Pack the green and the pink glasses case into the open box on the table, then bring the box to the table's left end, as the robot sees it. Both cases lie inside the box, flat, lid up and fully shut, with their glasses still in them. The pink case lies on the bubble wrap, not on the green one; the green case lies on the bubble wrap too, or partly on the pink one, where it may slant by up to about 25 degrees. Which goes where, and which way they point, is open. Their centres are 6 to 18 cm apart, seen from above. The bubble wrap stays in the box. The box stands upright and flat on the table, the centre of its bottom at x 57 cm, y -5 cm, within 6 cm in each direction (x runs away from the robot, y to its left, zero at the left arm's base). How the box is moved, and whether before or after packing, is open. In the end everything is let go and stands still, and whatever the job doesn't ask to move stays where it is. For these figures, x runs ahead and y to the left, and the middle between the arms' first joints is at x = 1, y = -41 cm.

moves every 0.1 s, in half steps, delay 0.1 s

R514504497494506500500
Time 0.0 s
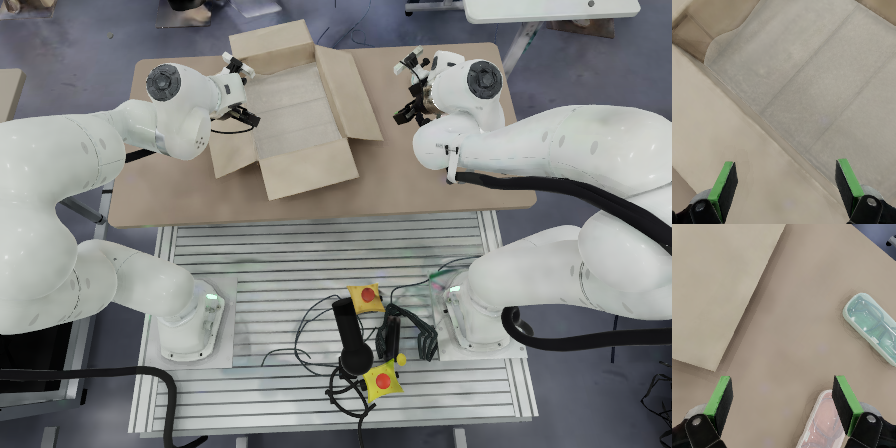C570 R545706414478584550578484561086e598601289 L433708411518586547586509450087e389601286

R528508491486512497500
R551512487478520497500
R559512483474526497500
R563516483472526495500
R561516485470526494500
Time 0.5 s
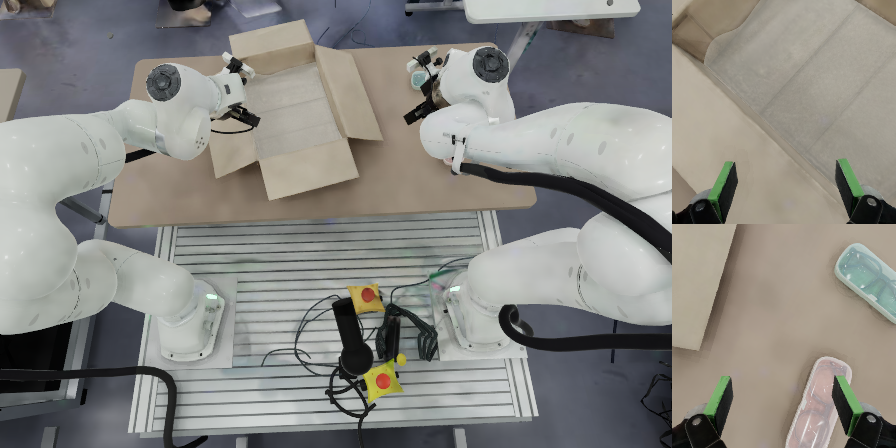C570 R556710411487591538587492549086e597601288 L433708411518586547586509450087e389601286

R557518485470526494500
R555520487472526497500
R532512494484514497500
R526512495486512497500
R526514493484516497500
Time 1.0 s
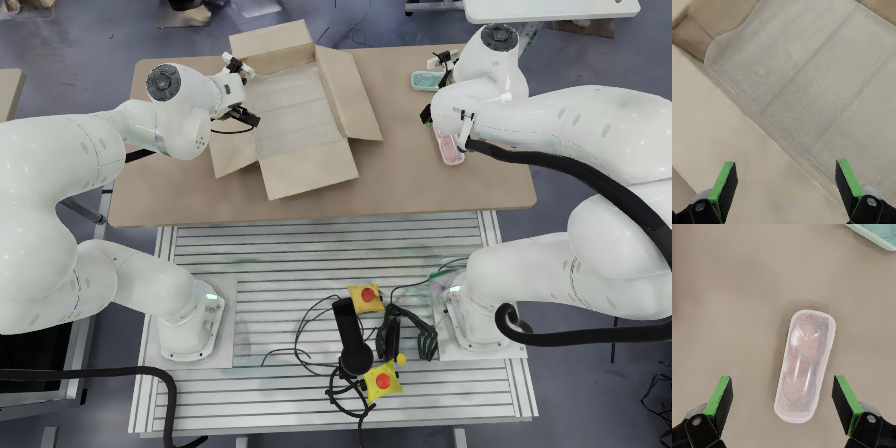C570 R568714407495598519595498533086e596601291 L433708411518586547586509450087e389601286

R532516494482516497500
R520508501490510497500
R510510497492508498500
R508512496492508498500
R510514501490508499500
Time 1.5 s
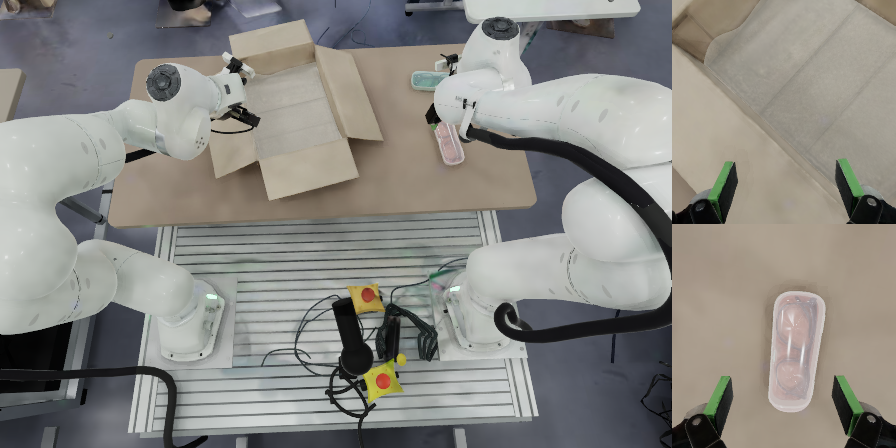C570 R573718406499600508597500522086e595601295 L433708411518586547586509450087e389601286

R510512503492508500500
R508510500492508500500
R506510498492508498500
R506510500492506498500
R506506502
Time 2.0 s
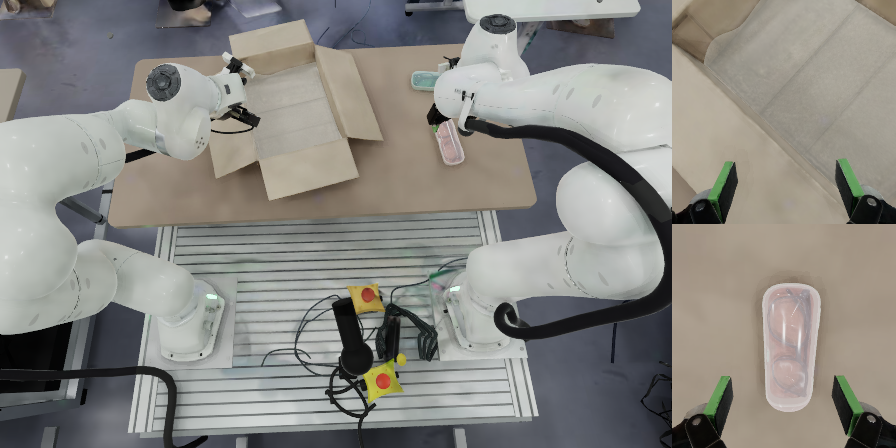C570 R575721405500600500599500515086e594601300 L433708411518586547586509450087e389601286

hold
hold
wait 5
R506522498500498500500
R510538499500496500500
R510540501
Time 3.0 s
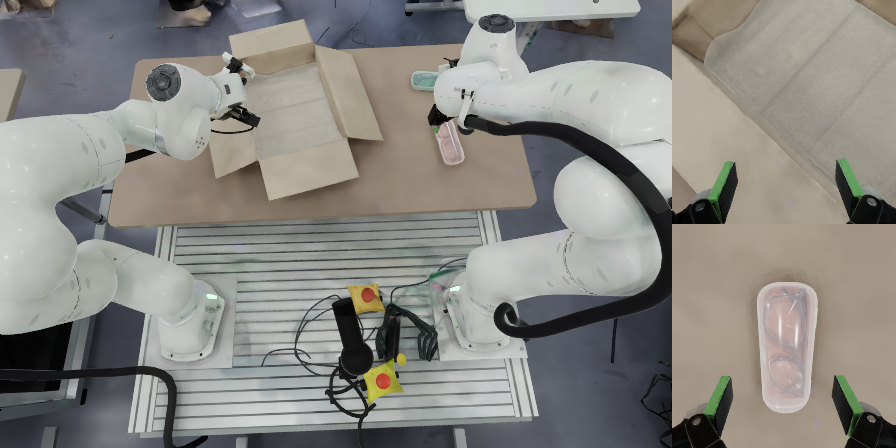C570 R576723405501600499599499516086e594601302 L433708411518586547586509450087e389601286

R506532504
R502524504
R500528502
R500526504
R500518502
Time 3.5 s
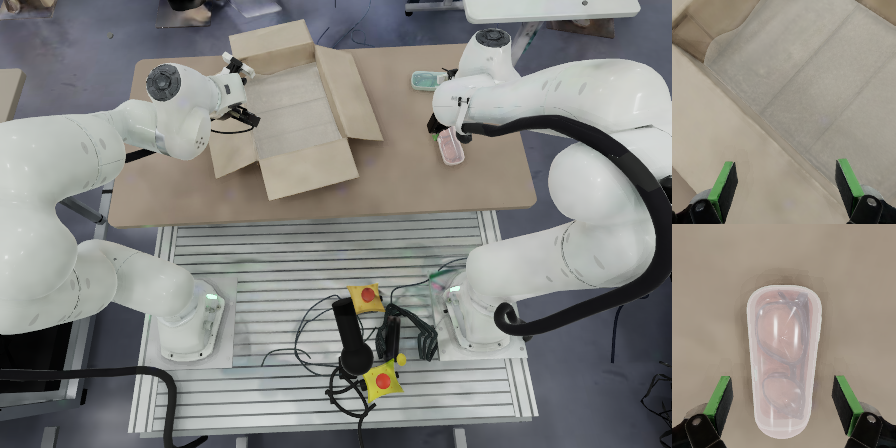C570 R577731405501600499599500517086e593601307 L433708411518586547586509450087e389601286

R502514502
R502516502
R502518504
R500516504
R500510502500500502460
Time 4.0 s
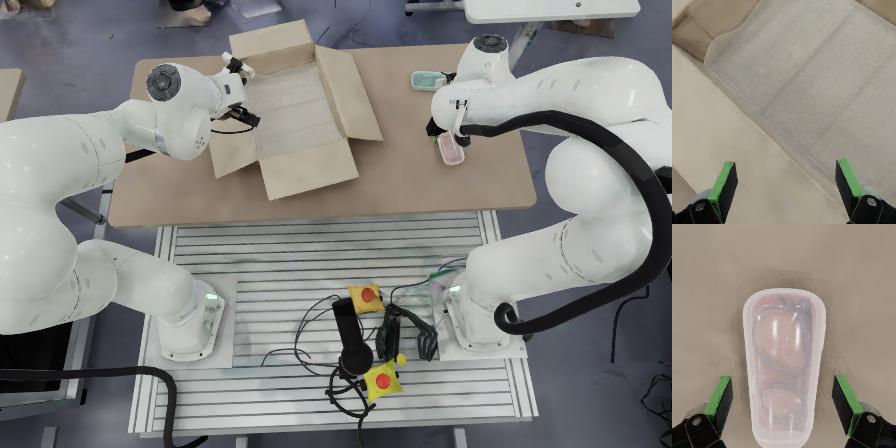C570 R578734405501600499599500517086e593602309 L433708411518586547586509450087e389601286

R500504502500500500460
R500504502500498500460
R500502502500498500460
R498502502500500502460
R498502502500500502460
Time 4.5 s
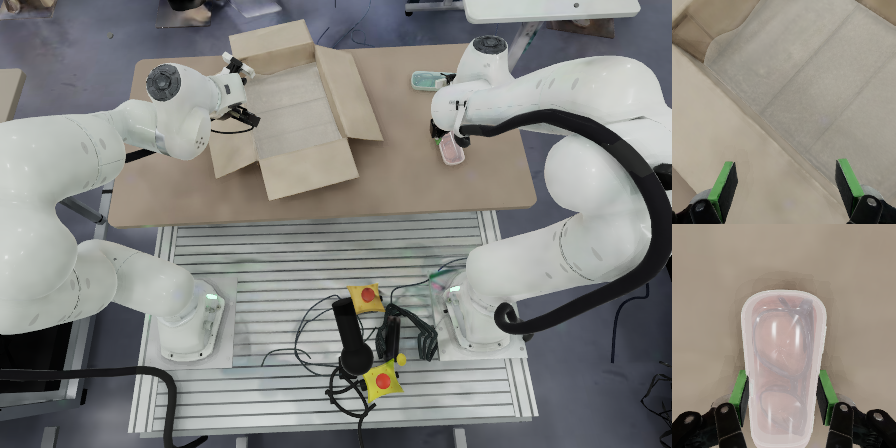C570 R578735405501600499599500517060e593602310 L433708411518586547586509450087e389601286

R498504502500500502460
R500504500500500500460
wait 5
R500484502500498500490 L498496500498492498500
R500466502500494500490 L496494500496484496500
R490438501500482500490 L494490498496476496500
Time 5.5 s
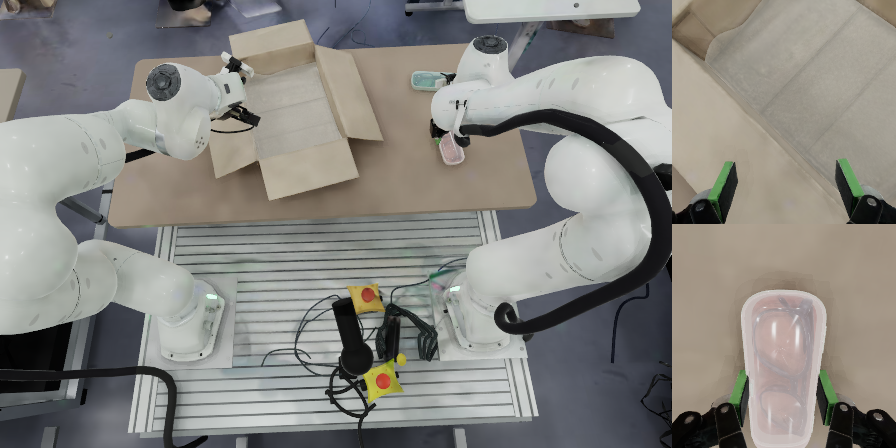C570 R578734405500600499598500518060e593602309 L433708411518587547588507454087e390601285

R480424499500474502490 L494486496494472496500
R476436497500476502490 L494488496496476498500
R466450498500476502490 L496488500496478498500
R454454500500472500490 L494490500496474496500
R448454501500476500490 L494490498494478496500
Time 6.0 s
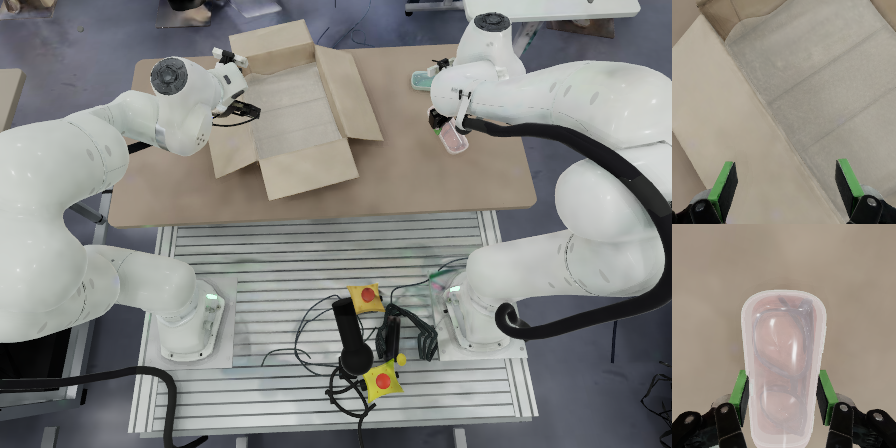C570 R572720405500600500592500539060e594601301 L431705411511588546597501474087e393601282

R450456499498478500490 L494486498494474496500
R448462501498476502490 L492486496494466494500
R436460501500474502490 L492484498494464494500
R434458502500474502490 L492486496492464494500
R438462501498474500490 L490486497492464494500
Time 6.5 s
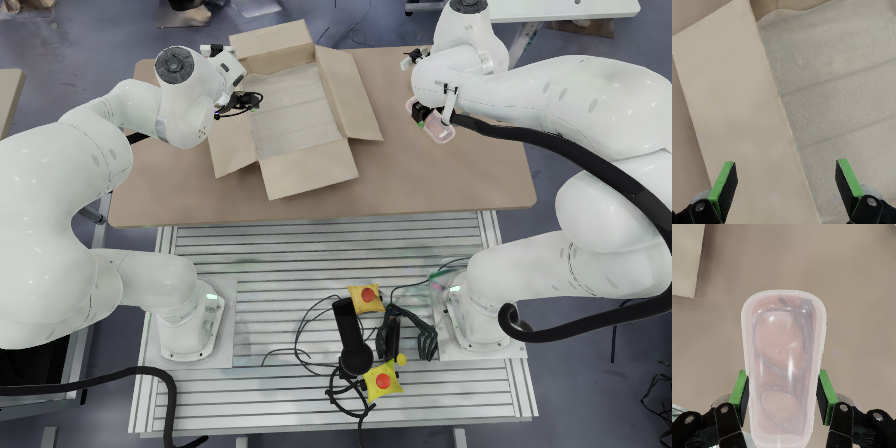C570 R556709406500600501579499561060e593601300 L429702410503590543600494506087e397602279

R436466503498472500490 L492486498492464494500
R430472502498472500490 L490486495492464494500
R430476502500474502490 L490488495492466494500
R432480502498474502490 L492490496494466494500
R430484502498472502490 L492490496494464492500
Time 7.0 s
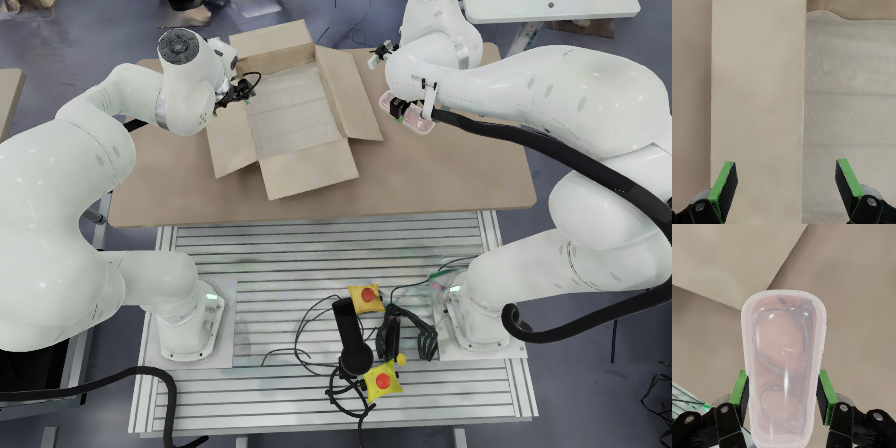C570 R539702406500600500562500578060e590601304 L427699410496593537592489538087e399602278

R428488500498472500490 L490490495492464492500
R426490502500474500490 L488488495492464494500
R430492502500474500490 L490490495492464494500
R430496504500474500490 L494494496492464494500
R430496502498474500490 L490494497492464492500
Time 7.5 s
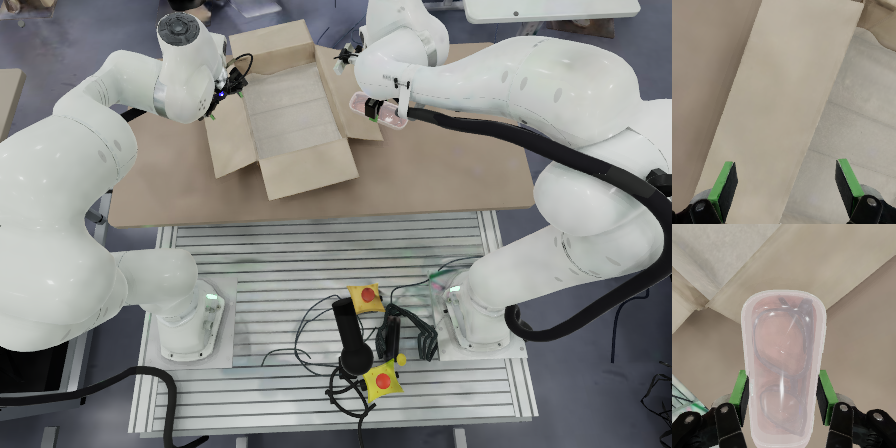C570 R522701406500600500543500590060e586602310 L424697408492595529575486564087e401602279

R428496502498474500490 L488494497492466492500
R428494502500474500490 L490494495492466492500
R430494504500474500490 L492494496492464494500
R428494502500472500490 L490494497492464494500
R428494504498472500490 L488496497492464494500
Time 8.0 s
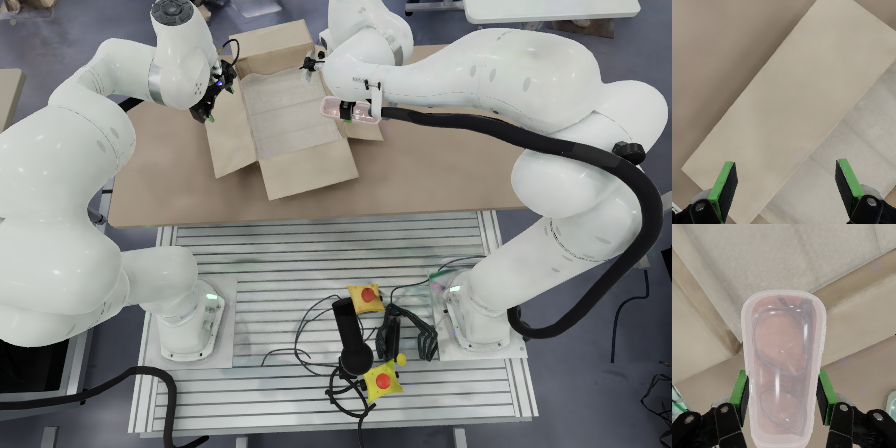C570 R502701406500600500517500598060e579605319 L421696407491598519546487588087e403602281

R430496502500474500490 L488496495492466492500
R430498502500474500490 L490496495492466492500
R430500502500472500490 L490496495492464492500
R428504502498470500490 L488498497492464494500
R432514504498468500490 L488500495492466492500
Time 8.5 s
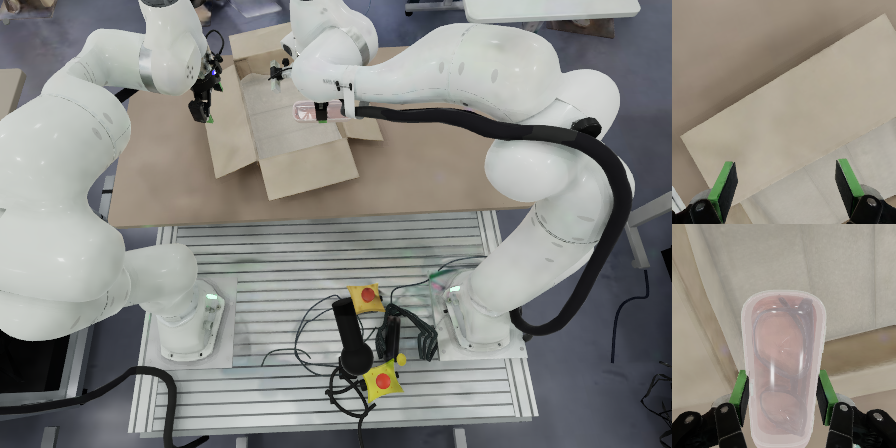C570 R485702407500600500495500600060e572610327 L417695406493599511517491598087e403602284

R434520504500466500490 L488500495492464492500
R442532503500474500490 L486500495492464492500
R446540503500482500490 L488498495492466494500
R458552504500492500490 L488498495492466492500
R466558504 L486498495492464492500
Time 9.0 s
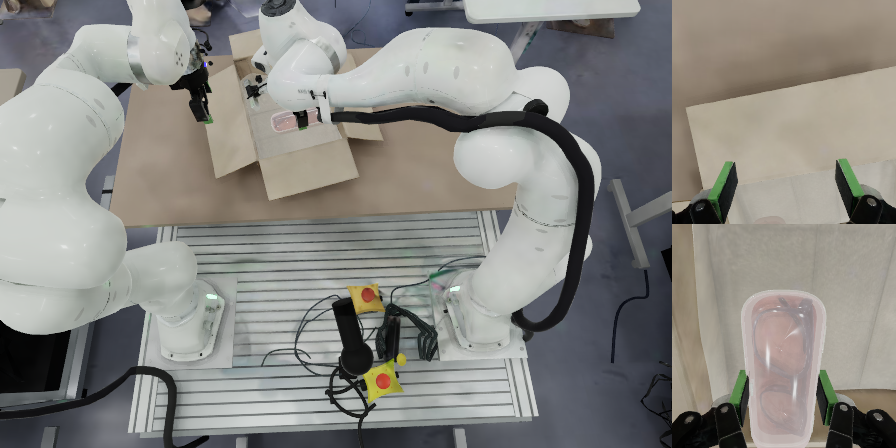C570 R470712407500600500473500596060e563617336 L414695405497600503484497599087e403602287

R482558503 L492498498496480494500
R492548502
R498536502 L506500500
R498528500
R496524502
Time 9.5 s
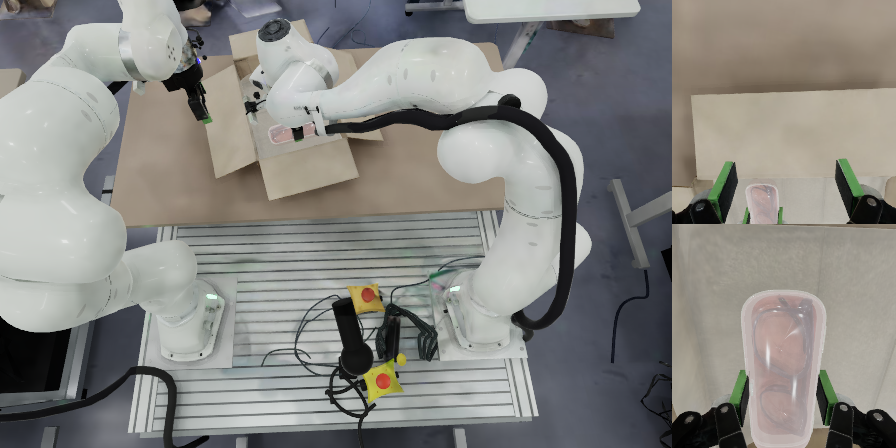C570 R467726407500600500472501596060e559623340 L412695404500600500473500596087e403602288

R498520502
R498514502
R498506500
R498506500
R498508502
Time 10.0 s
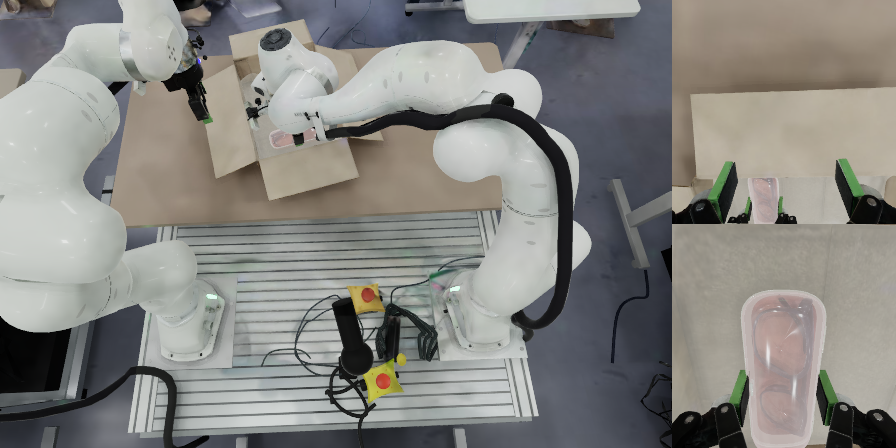C570 R467730407500600500472501596060e558624341 L413695404500600500472500596087e403602288

R500512502
R498512502
R498504502
hold
hold
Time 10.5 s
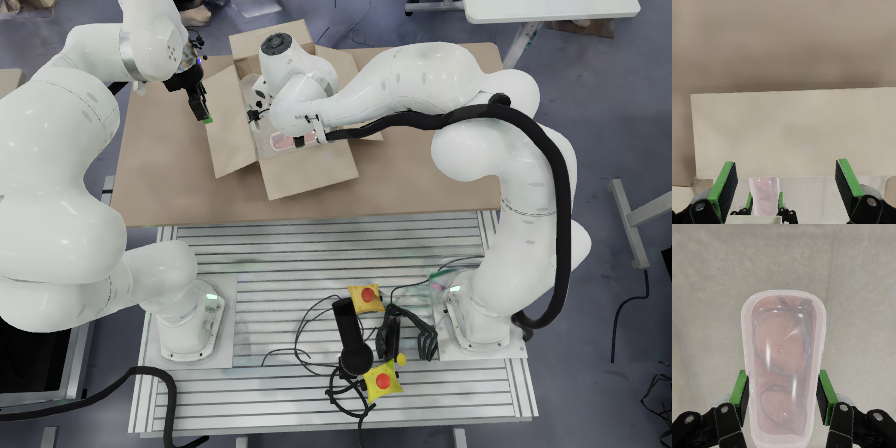C570 R467733407500600500472500596060e558625342 L413695404500600500472500596087e403602287

hold
R498498502500500500527
R498498500500500500527
R500472500500500500527
R500446500500500500519
R512408503500504500510
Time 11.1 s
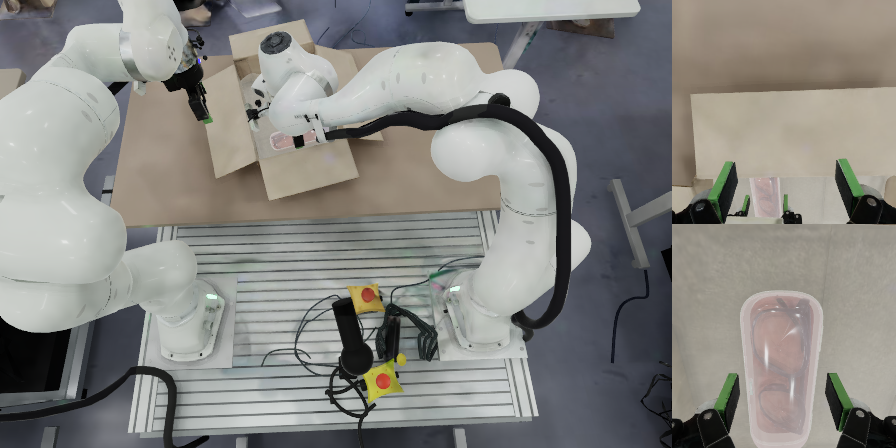C570 R466730408500600500473500596081e558624341 L413695404500600500472500596087e403602287

R520392503498506502500
R543408516498508504500
R561432523498508504500
R569466528498508504500
R563480523498506504500
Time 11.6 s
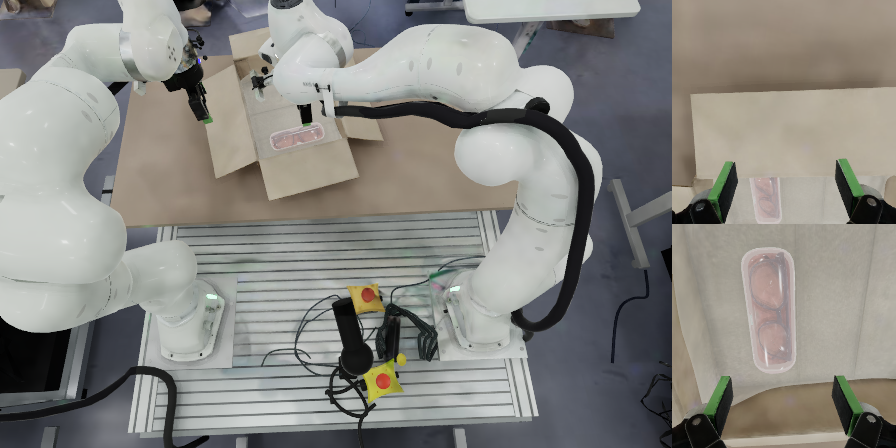C570 R476709413498600500479499598086e565616336 L413695404500600500472500596087e403602287

R557490523498506504500
R561494525500506504500
R563498525
R563500523500504502500
R559502523498504504500
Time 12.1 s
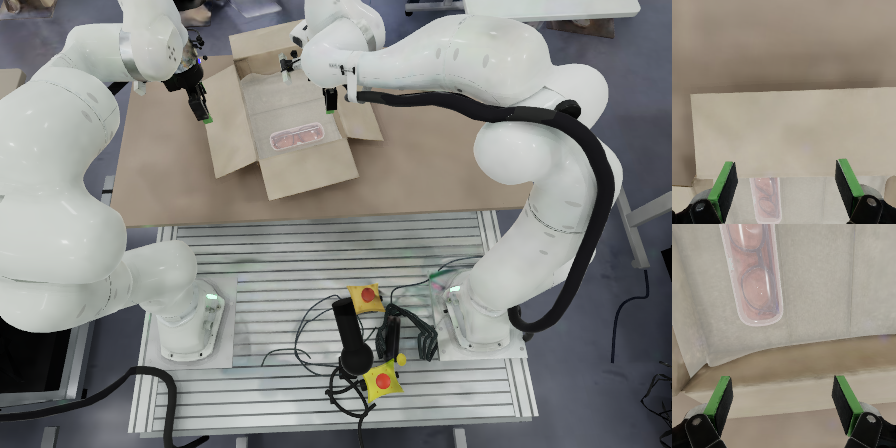C570 R493707421496600500485499599086e573612333 L413695404500600500472500596087e403602287

R561502525500504504500
R563502525500504504500
R561502523500504502500
R559502525498504502500
R561502527500504502500
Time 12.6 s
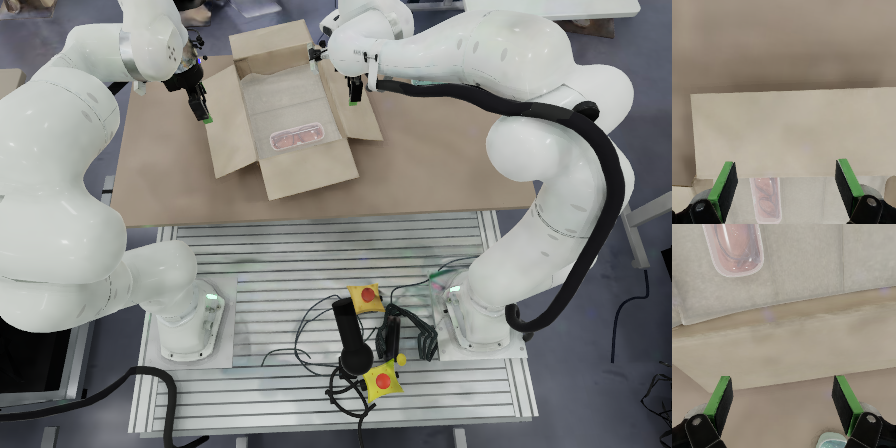C570 R507708428494600500490499599086e577610332 L413695404500600500472500596087e403602287

R561502525500504504500
R561500523500504504500
R559500523500504504500
R559502527500504504500
R559504525500504504500
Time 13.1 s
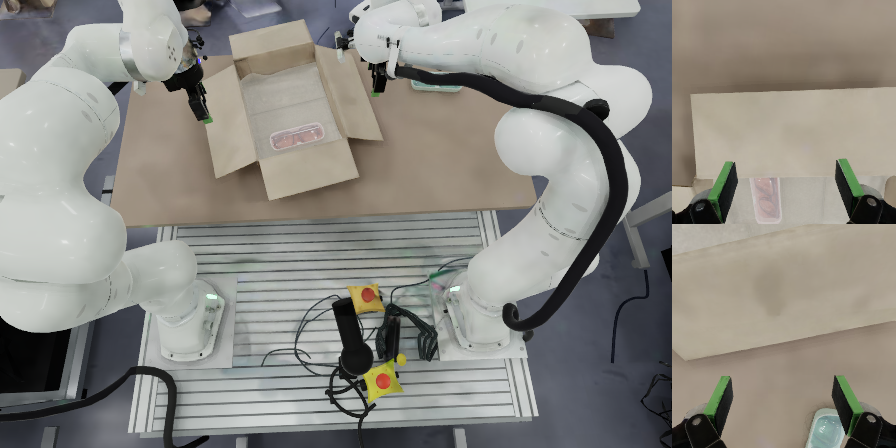C570 R525710436491600500495499600086e582610333 L413695404500600500472500596087e403602287

R561502525498504502500
R559500525500504502500
R559502527500504504500
R559504527500504504500
R559504527498504504500
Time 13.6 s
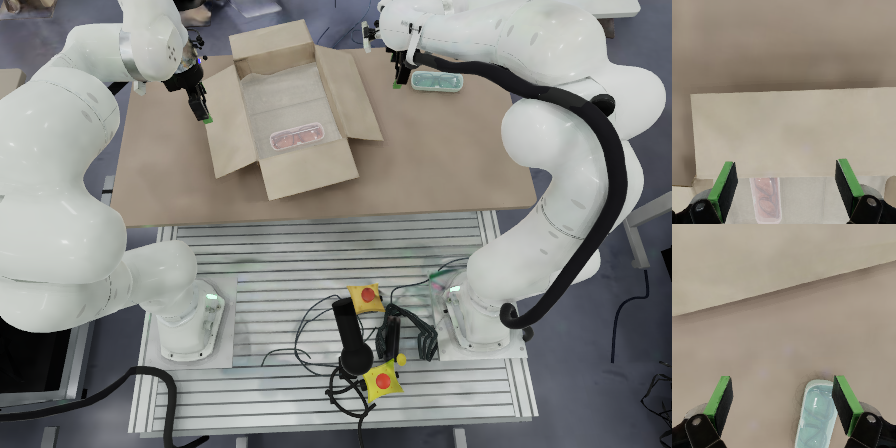C570 R539710443490599501499499600086e585610334 L413695404500600500472500596087e403602287

R557502529498504502500
R557502529500504502500
R559504529500504504500
R557506527500504504500
R559508529500506504500
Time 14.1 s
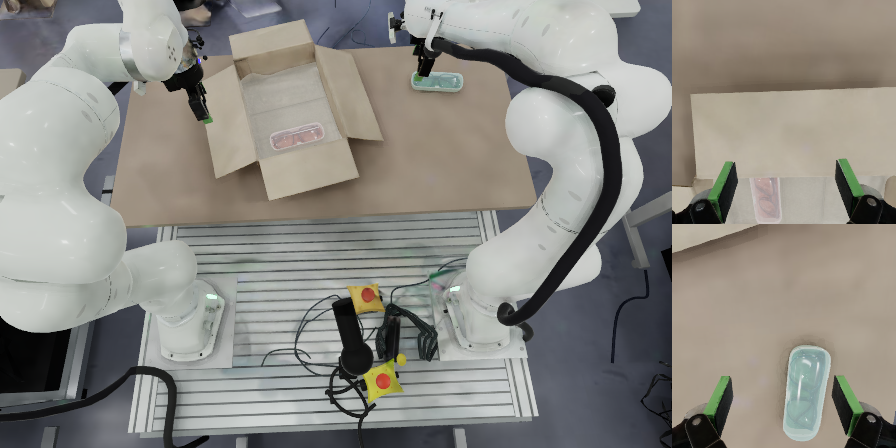C570 R557712451488599501504499600086e588611338 L413695404500600500472500596087e403602287

R557510529498506504500
R531506516
R525508513
R523510511500502502500
R535512518
